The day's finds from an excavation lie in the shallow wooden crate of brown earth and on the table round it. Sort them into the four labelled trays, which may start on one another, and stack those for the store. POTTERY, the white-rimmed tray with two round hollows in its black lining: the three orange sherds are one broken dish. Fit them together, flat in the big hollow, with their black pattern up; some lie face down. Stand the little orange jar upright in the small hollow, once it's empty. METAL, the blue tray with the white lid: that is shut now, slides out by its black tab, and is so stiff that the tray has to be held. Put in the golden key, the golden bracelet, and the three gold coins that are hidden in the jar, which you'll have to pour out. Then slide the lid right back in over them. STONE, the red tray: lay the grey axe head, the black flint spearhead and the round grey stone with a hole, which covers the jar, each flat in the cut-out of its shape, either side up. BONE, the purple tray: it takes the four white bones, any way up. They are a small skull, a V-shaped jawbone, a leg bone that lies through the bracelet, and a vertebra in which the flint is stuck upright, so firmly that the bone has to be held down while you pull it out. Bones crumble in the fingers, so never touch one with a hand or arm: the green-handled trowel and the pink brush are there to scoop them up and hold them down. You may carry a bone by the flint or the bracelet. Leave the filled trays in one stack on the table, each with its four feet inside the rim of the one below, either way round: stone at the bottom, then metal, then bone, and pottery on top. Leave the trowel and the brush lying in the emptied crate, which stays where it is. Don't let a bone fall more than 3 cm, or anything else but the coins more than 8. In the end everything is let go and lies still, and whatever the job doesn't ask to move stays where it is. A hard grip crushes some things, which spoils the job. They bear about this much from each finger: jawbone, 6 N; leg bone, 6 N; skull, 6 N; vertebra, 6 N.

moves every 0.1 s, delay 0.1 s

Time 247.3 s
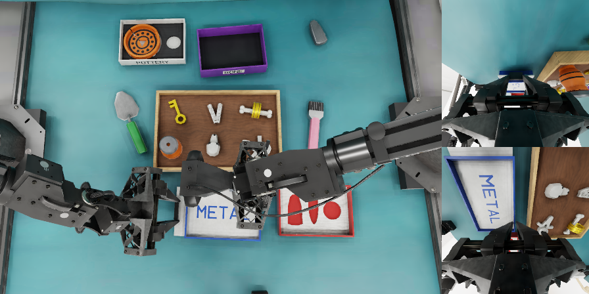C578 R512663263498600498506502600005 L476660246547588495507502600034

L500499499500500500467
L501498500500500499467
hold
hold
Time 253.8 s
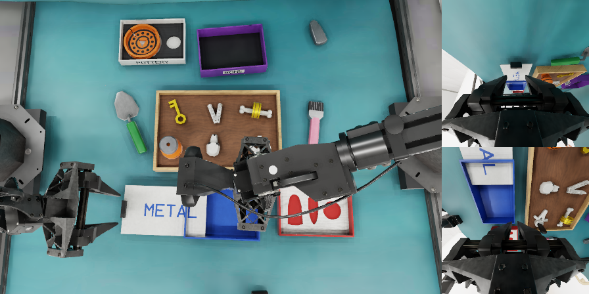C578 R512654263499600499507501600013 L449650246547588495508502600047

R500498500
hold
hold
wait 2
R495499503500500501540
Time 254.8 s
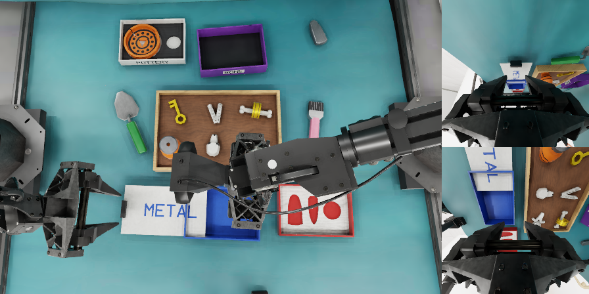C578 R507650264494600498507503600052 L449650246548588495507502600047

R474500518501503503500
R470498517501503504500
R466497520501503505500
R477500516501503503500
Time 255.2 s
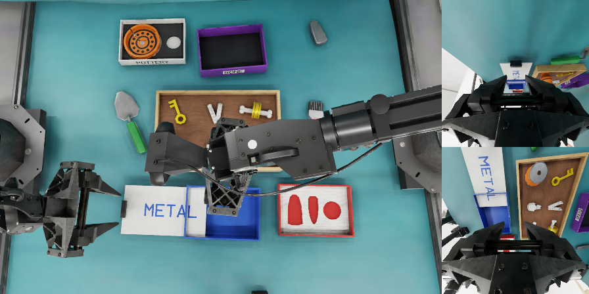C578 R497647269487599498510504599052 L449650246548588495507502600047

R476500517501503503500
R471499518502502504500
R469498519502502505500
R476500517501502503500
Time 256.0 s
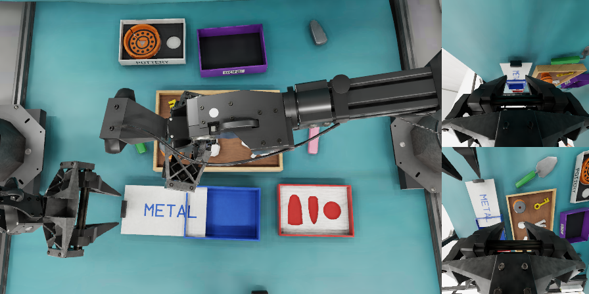C578 R480642278476597500515504599052 L449650246548588495507502600047

R489504509501501501500
R491503508
R493505506
R493506506501501500500
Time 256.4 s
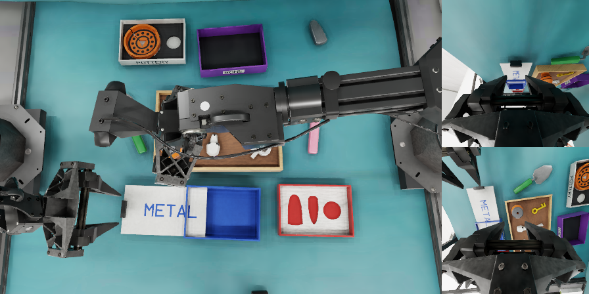C578 R476641280473596501515504599052 L449650246548588495507502600047

R492505506
R492504507500501501500
R493505508
R495506506
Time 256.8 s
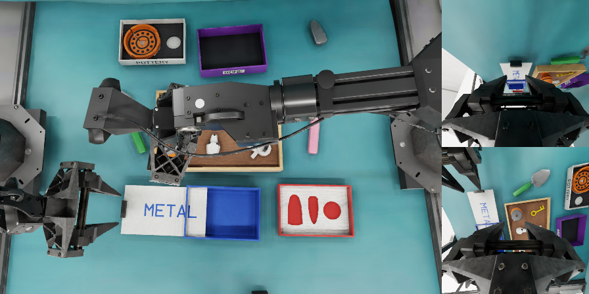C578 R474640282472596501515503599052 L449650246548588495507502600047

R497506504
R498506502
R498506502
R498506502
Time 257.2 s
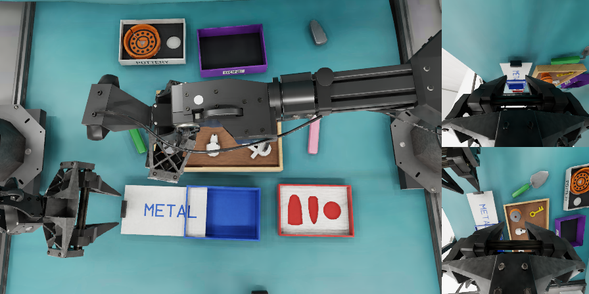C578 R474640282472596501516503599052 L449650246548588495507502600047

R499505502
R499502502
hold
hold
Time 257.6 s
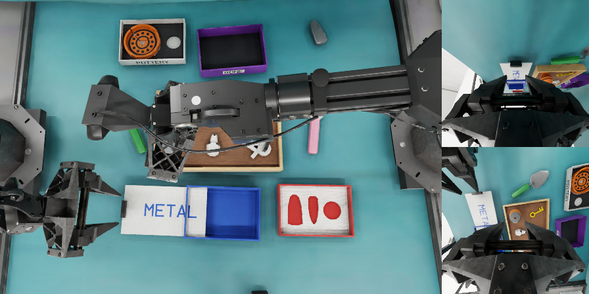C578 R473641282472596501516503599052 L449650246548588495507502600047

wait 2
R500504500
R499508501
R499512501
R499515502
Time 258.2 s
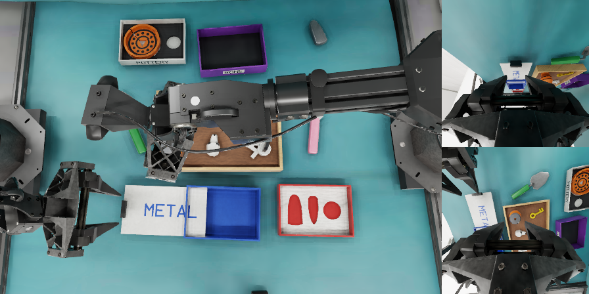C578 R472642283471596501516503599052 L449650246548588495507502600047

R501517502
R503514501
R503513501
R503512501
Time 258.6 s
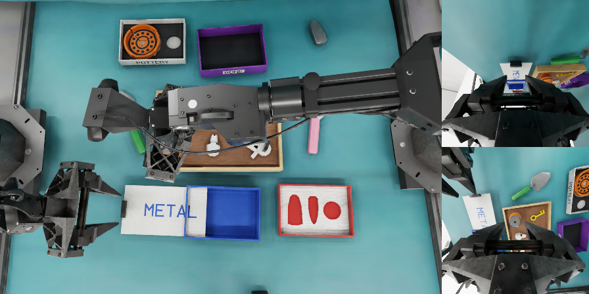C578 R471645283471596501516504599052 L449650246548588495507502600047

R503514500
R503512501
R504511501
R504512500
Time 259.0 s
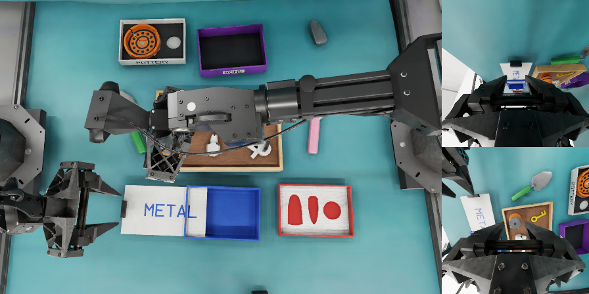C578 R471648283471596501516504599052 L449650246548588495507502600047

R504509501
R504508500
R504506501
R504505500
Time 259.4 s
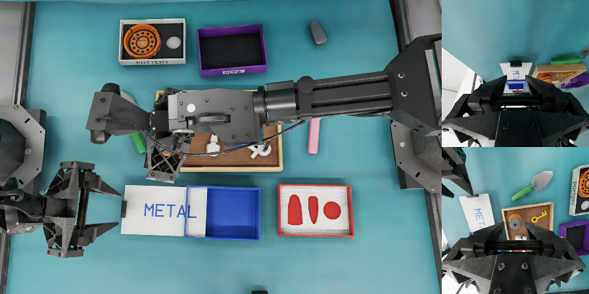C578 R471649283471596501516504599052 L449650246548588495507502600047

R503504501
R502502501
R501502500
hold
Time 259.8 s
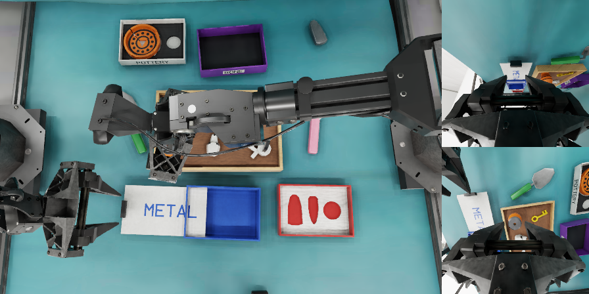C578 R472650283472596501516503599052 L449650246548588495507502600047

hold
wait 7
R500499500500500500460
R500499499500500500460
R500500500500501500462
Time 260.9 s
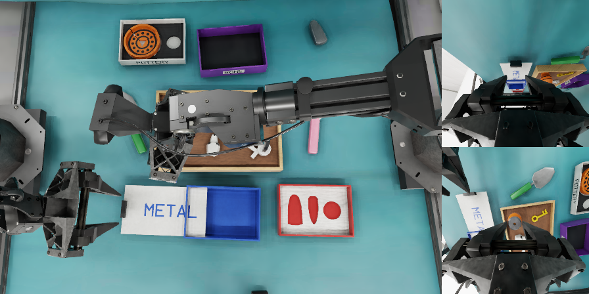C578 R472650283472596501516503599037 L449650246548588495507502600047

R500500500500500500466
R500499500500500500466
R500500499500500500466
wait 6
R501496499
R501493498
R510491494500499500490
R517486491500498500490
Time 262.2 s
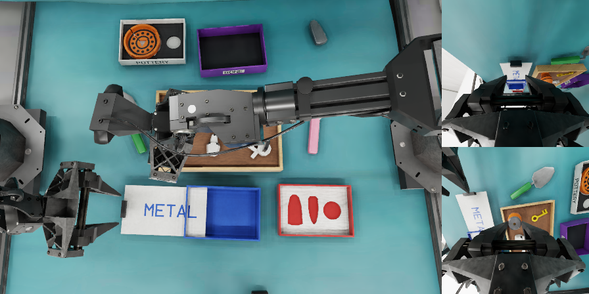C578 R472650283473596501516503599035 L449650246548588495507502600047

R528487486500497501490
R535488482500496502490
R532490481500495502490
R533494481500496502490
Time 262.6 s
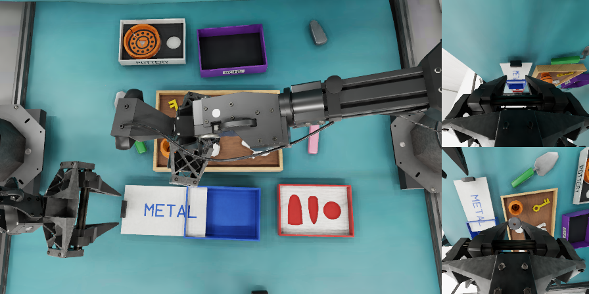C578 R482649280474597501514503599035 L449650246548588495507502600047

R536497482500496502490
R539498480500495502490
R526496486500496502490
R527498485500496501490
